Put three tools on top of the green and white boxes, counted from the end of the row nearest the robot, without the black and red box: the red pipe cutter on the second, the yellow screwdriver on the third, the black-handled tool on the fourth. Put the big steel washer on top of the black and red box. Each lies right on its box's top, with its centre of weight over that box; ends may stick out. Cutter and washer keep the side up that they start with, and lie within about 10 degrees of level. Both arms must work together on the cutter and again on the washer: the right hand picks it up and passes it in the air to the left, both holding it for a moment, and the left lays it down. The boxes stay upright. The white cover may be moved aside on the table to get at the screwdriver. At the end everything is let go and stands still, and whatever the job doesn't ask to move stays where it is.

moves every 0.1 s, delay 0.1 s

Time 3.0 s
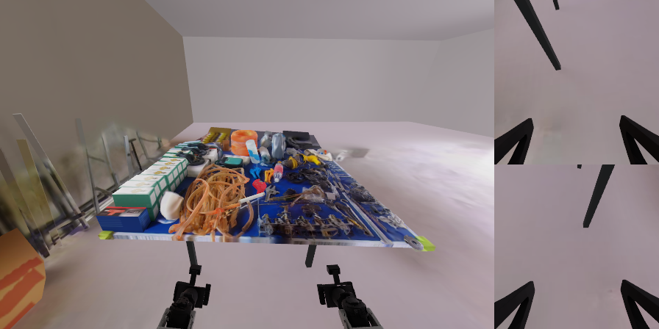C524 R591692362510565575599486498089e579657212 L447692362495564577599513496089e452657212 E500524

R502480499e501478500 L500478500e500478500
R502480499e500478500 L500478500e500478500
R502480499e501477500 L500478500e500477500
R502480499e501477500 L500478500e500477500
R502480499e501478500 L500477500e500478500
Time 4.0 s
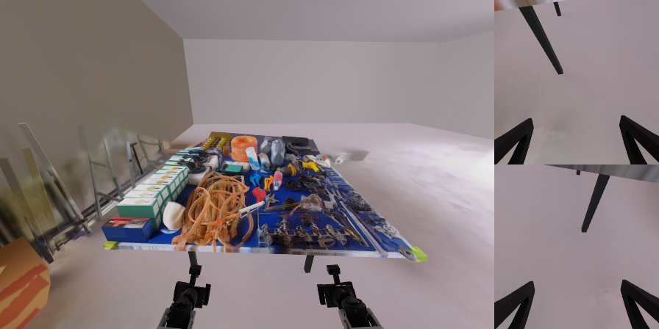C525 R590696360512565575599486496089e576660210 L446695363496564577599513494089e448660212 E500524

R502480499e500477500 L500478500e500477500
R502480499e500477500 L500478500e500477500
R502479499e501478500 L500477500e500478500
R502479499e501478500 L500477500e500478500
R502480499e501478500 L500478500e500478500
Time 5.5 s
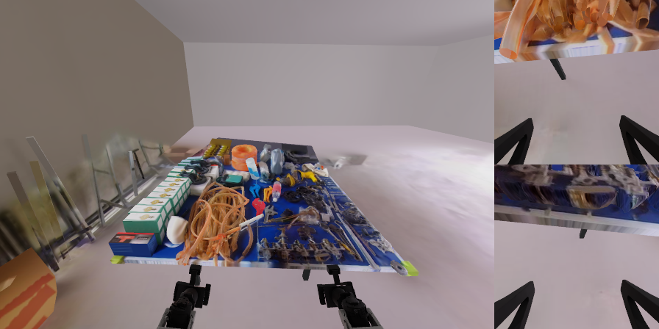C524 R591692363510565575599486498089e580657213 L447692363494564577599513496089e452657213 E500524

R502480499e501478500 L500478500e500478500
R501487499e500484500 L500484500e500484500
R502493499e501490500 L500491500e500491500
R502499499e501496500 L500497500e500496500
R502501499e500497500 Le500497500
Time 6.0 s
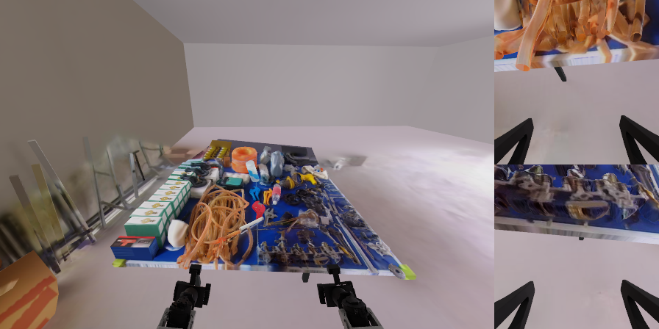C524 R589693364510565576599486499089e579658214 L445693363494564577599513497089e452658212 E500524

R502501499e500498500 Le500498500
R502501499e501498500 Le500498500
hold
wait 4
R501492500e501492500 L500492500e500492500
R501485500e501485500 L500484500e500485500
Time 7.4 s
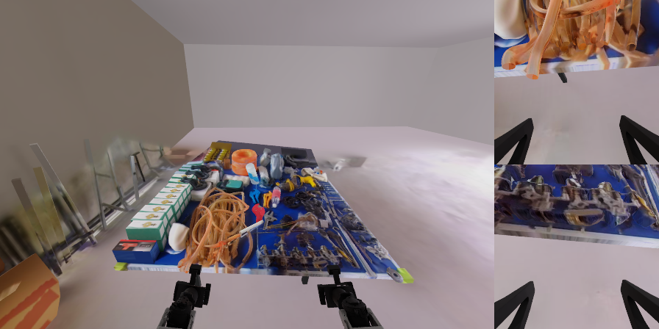C524 R588698359511565575599486498089e575662210 L443696360495564577599513496089e448662210 E500524

R500478500e500478500 L500477500e500478500
R500478500e499478500 L499478500e500478500
R500477500e499478500 L499478500e500478500
R499478500e499478500 L500478500e500478500
R499478500e500478500 L500478500e500478500
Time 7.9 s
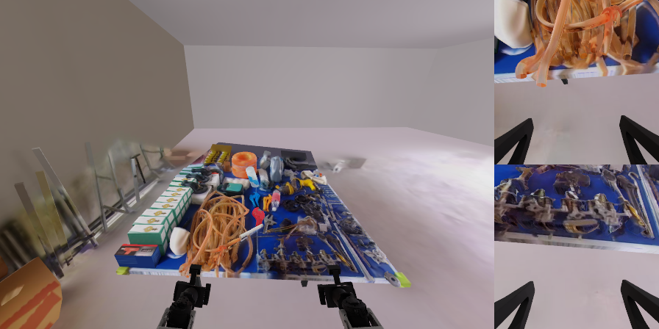C524 R591694362510565575599486498089e579658213 L446693362495564577599513496089e451658212 E500524

R499478500e499478500 L500478500e500478500
R499478500e499478500 L499478500e500477500
R499478500e500478500 L500478500e500477500
R499478500e500478500 L500478500e500478500
R499478500e499478500 L499478500e500478500
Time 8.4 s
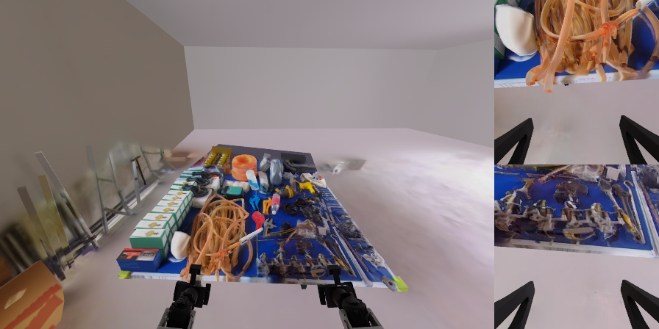C524 R591693362510565575599486499089e580657212 L447692362494564577599513497089e452657211 E500524

R500477500e499478500 L499478500e500478500
R500477500e500478500 L500477500e500477500
R498478500e499478500 L500477500e500477500
R499478500e499478500 L500478500e500477500
R499478500e499478500 L500478500e500478500
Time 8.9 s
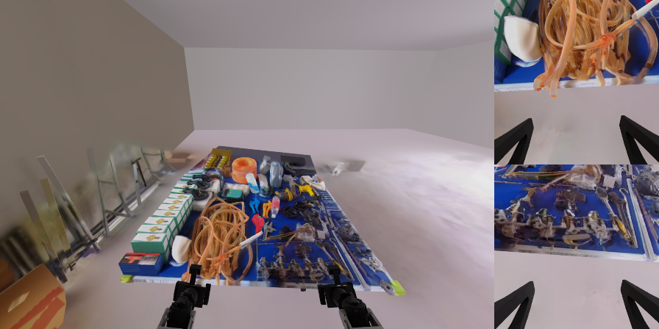C525 R588694362510565575599486498089e577658213 L444692362495564577599513496089e449658212 E500524

R499478500e499478500 L499478500e500478500
R499478500e499478500 L500478500e500478500
R499478500e500478500 L500478500e500478500
R499480500e500480500 L500480500e500480500
R500487500e500487500 L499487500e500487500
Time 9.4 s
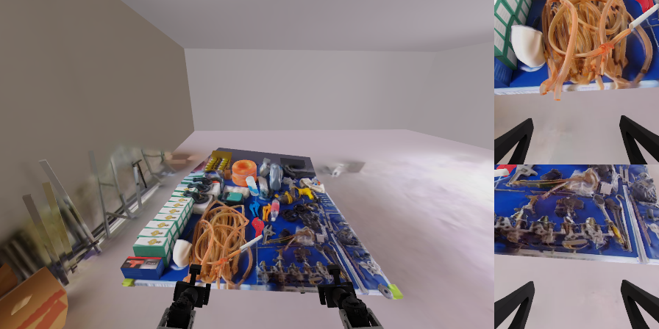C524 R590693364511565575599486497089e577658214 L445691365495564577599513495089e449658215 E500524

R500493500e500493500 L500494500e500493500
R500497500e499497500 L500497500e500497500
Re499498500 Le500498500
Re500499500 Le500499500
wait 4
E501679
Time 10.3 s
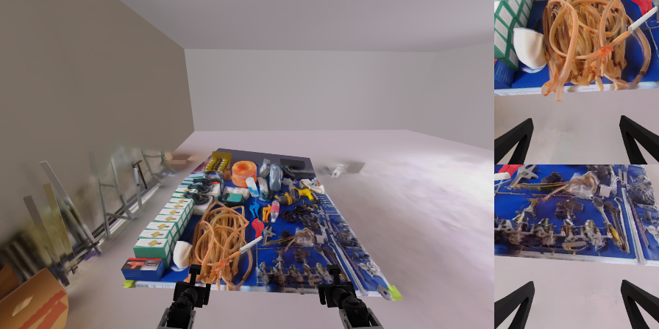C524 R590694362510565575599486499089e579659212 L446693362494564577599513496089e451659211 E500524

E501679
E501633
E501559
E501511
hold
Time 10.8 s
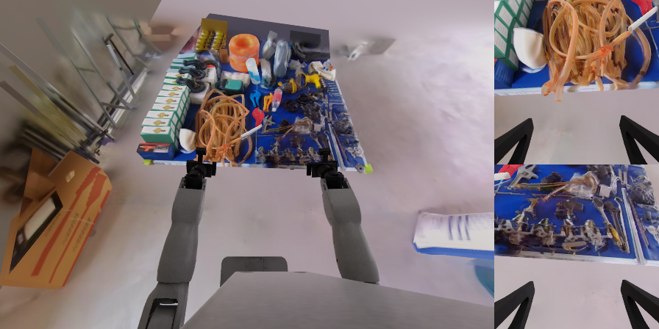C560 R591688357510565575599486499089e580652208 L446687357494564577599513497089e452652207 E500560

hold
B505500500
B510500500
B515499500
B518499500
B519499500
B519499500
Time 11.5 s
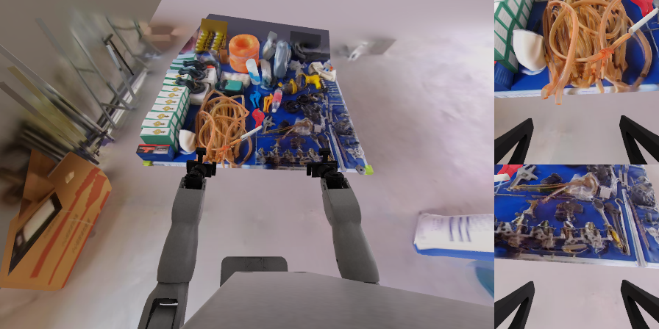C560 R594686359511565575599486498089e581651209 L449685360495564577599513496089e453651210 E500560

B519499500
B520499500
B520499500
B520498501
B520498500
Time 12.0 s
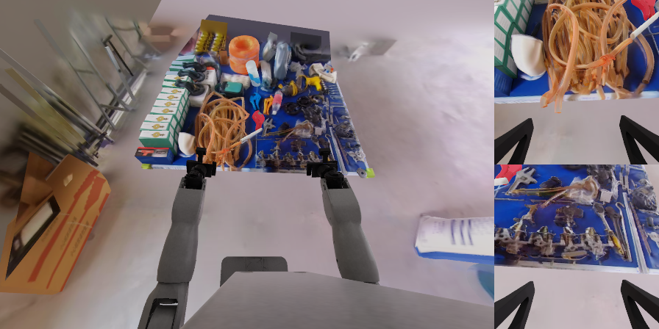C560 R591685358510565575599486499089e580649209 L447684358494564577599513497089e452649208 E500560

B519498500
B519498500
B519499500
B520499500
B520499500
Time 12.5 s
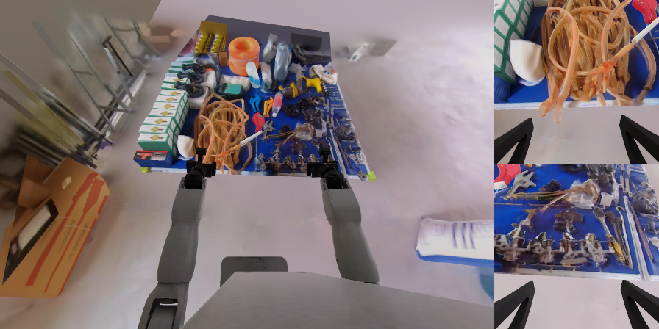C560 R589685357511565575599486497089e577650208 L445684359495564577599513495089e449650208 E500560

B520498500
B520498500
B519498500
B519498500
B519499500
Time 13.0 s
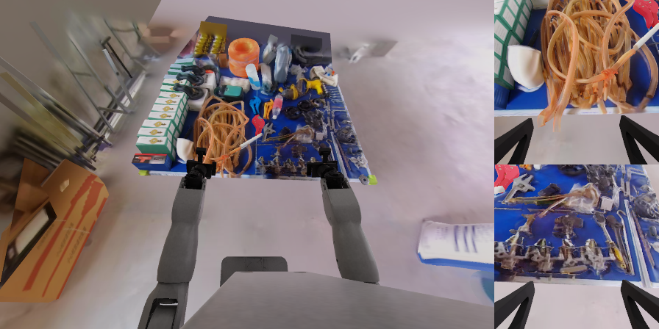C560 R591686353511565575599486498089e580650204 L447685354495564577599513496089e452650204 E500560

B520499500
B520499500
B520498500
B520498500
B519498500
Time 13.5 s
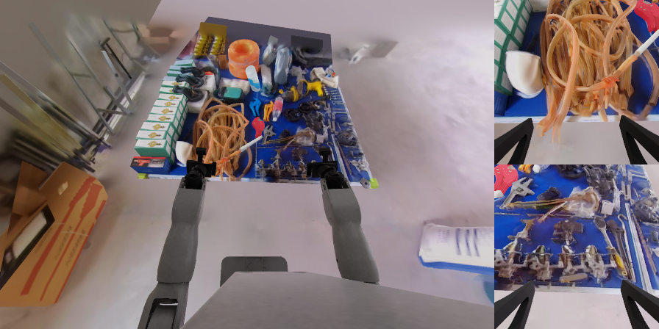C561 R590684357511565575599486498089e578648207 L445683358495564577599513496089e450648208 E500560

B519498500
B519499501
B520499500
B520499500
B520499500
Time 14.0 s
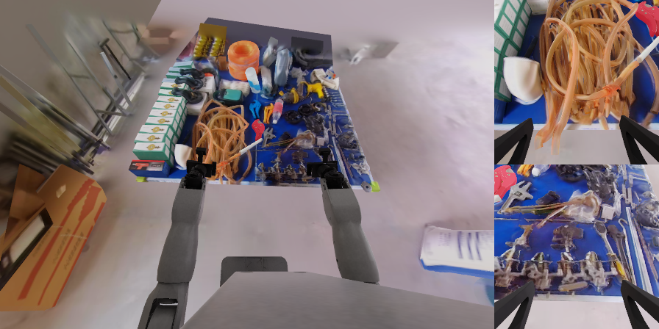C560 R590686356511565575599486498089e577651207 L445685358495564577599513496089e449651207 E500560

B520498500
B519498500
B519498500
B519498500
B520499500
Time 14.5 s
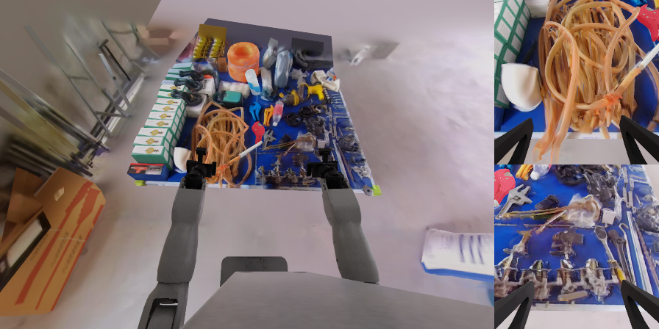C560 R589684358511565575599486497089e576649208 L444683359495564577599513495089e448649209 E500560

B520499500
B520499500
B520498500
B519498500
B519498500
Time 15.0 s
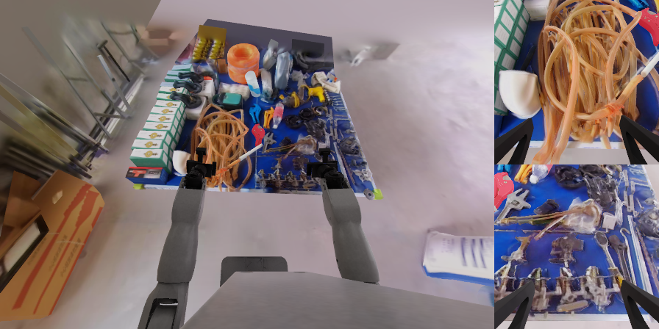C560 R591686358510565575599486498089e579650208 L446684358494564577599513496089e451650207 E500560

B519498500
B520499500
B520499500
B520499500
B520499500
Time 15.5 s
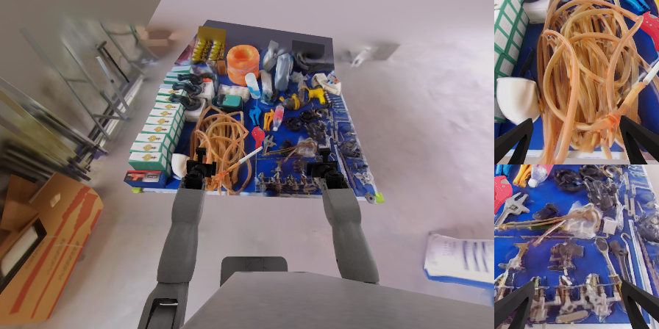C560 R586684356510565575599486498089e574649207 L441683356494564577599513496089e447649206 E500560

B520498500
B519498500
B519498500
B519498500
B519499500
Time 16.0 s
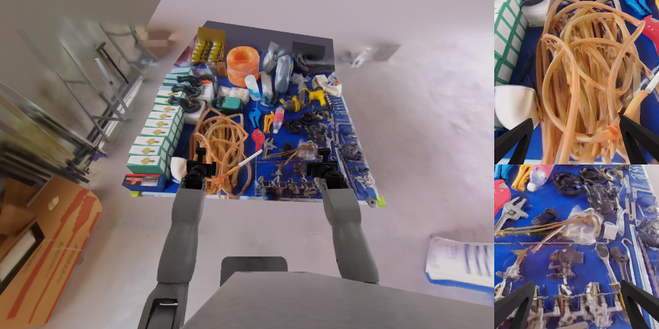C560 R584685361511565575599486498089e572650211 L440684362495564577599513496089e444650211 E500560

B520499500
B520499500
B520498500
B520498500
B520498500
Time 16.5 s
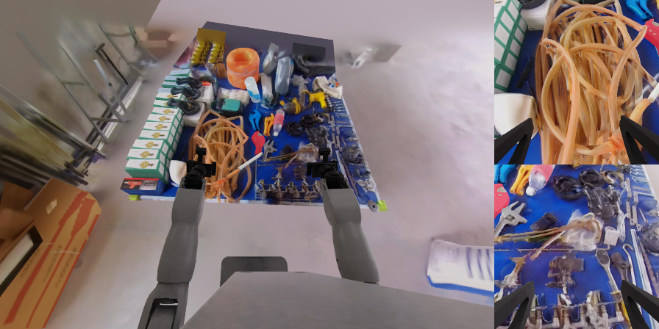C560 R591686357511565575599486497089e578650208 L447685359495564577599513495089e451650209 E500560

B519498500
B519499500
B519499500
B519499500
B520498500
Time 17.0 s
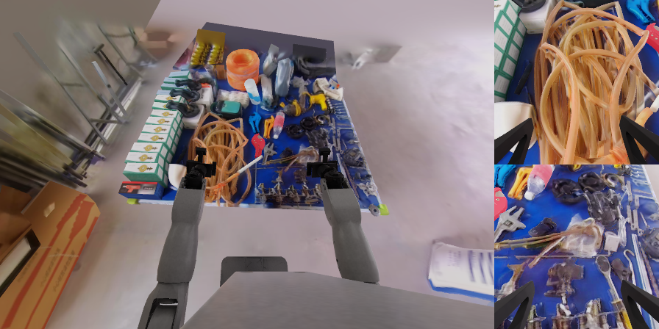C560 R594689356510565575599486498089e583653206 L449688356494564577599513496089e455653206 E500560

B520498500
B520498500
B520498500
B520499500
B519499500
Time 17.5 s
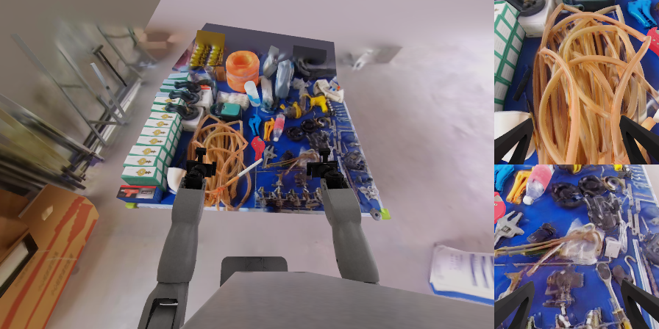C560 R591688360511565575599486497089e577652210 L446687361495564577599513495089e450652211 E500560

B519499500
B519499500
B519498500
B520498500
B520498500
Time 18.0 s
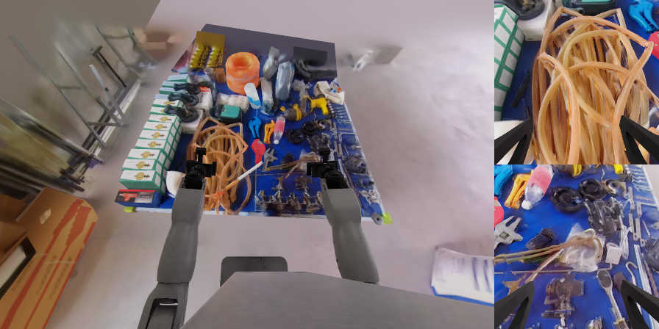C560 R588687362511565575599486498089e576651213 L444686363495564577599513496089e448651213 E500560

B520498500
B520499500
B520499500
B519499500
B519498500
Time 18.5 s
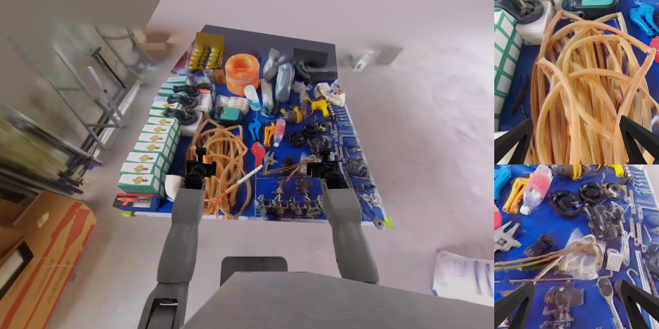C560 R590685357511565575599486498089e577649208 L445684359495564577599513496089e449649208 E500560

B519498500
B519498500
B520498500
B520499500
B520499500
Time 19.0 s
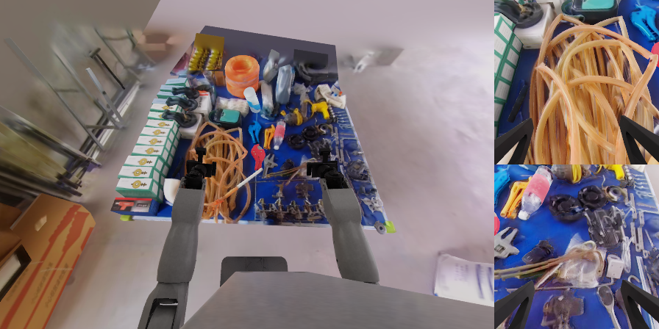C561 R593685354511565575599486498089e581649205 L449684355495564577599513496089e453649205 E500560

B520499500
B520498500
B519498500
B519498500
B519498500
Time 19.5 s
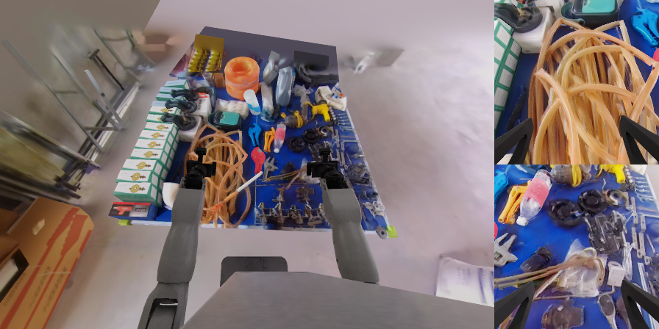C560 R590685358511565575599486498089e578650209 L446684359495564577599513496089e450650209 E500560

B519499500
B520499500
B520499500
B520499500
B520498500
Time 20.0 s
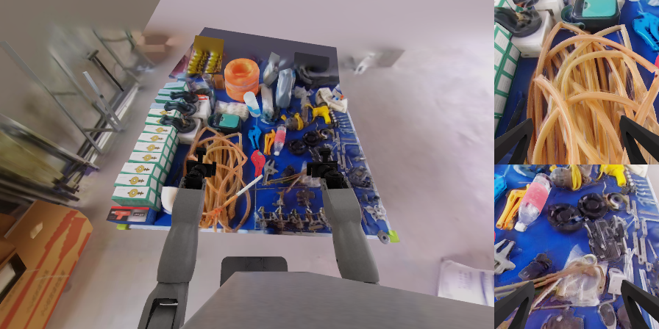C561 R591685358510565575599486499089e580649208 L446684357494564577599513497089e452649207 E500560

B520498500
B519498500
B519498500
B519499500
B519499500
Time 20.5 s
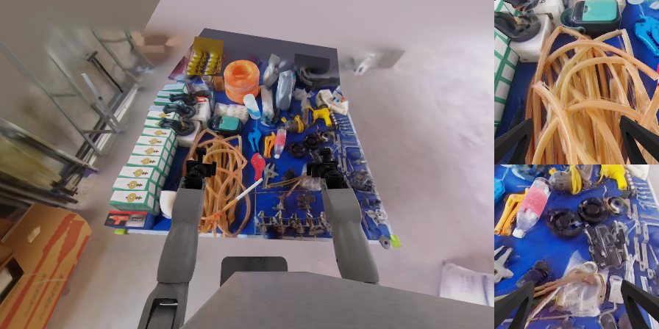C561 R594683355511565575599486498089e582647206 L449682356495564577599513496089e454647206 E500560

B520499500
B520498500
B520498500
B520498500
B520498500
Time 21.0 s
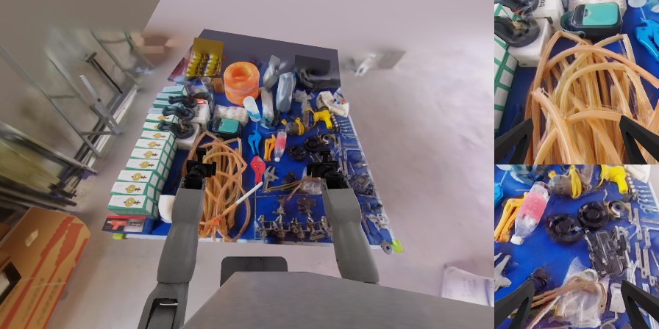C560 R593685362510565575599486499089e582650212 L448684361494564577599513497089e454650211 E500560

B519499500
B519499500
B519499500
B519498500
B520498500
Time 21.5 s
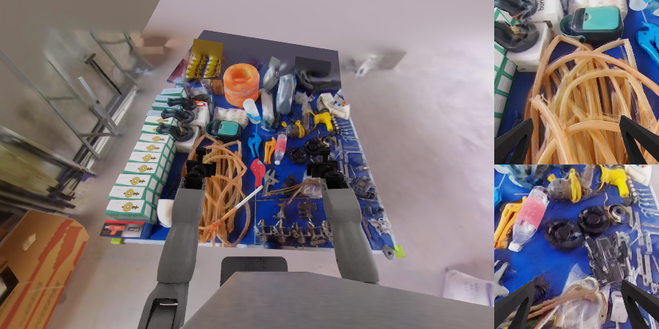C561 R590689350511565575599486498089e578653201 L445688351495564577599513496089e450653200 E500560

B520498500
B520498500
B520499500
B520499500
B519499500
